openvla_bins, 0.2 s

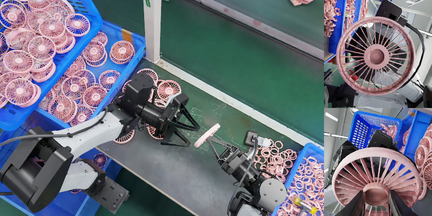R 136 90 681, -69 -68 22, 17 15 97, 26. L 75 73 679, 88 47 -12, 16 -52 -84, 97. Camera 868, 0 -38 -93

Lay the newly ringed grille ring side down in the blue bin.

128 128 128 128 128 128 52 138 135 124 128 128 128 255
